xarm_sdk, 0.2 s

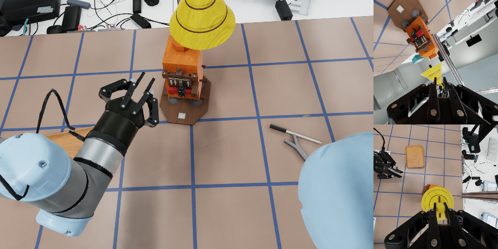R 668 -41 480, 7 29 -95, 99 6 9, 23. L 480 87 364, 92 -37 -11, 37 78 49, 21. Camera 166 -19 798, 42 4 -91, -3 -100 -5
right.set_servo_cartesian([668.1, -41.2, 479.6, 174.4, -16.5, 94.8])
right.set_gripper_position(226)
left.set_servo_cartesian([479.8, 87.1, 363.8, 102.8, 59.5, 79.3])
left.set_gripper_position(208)

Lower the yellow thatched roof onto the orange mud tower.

right.set_servo_cartesian([673.2, -21.7, 480.2, 176.7, -18.5, 88.5])
right.set_gripper_position(0)
left.set_servo_cartesian([479.7, 87.1, 364.0, 102.9, 59.5, 79.3])
left.set_gripper_position(206)
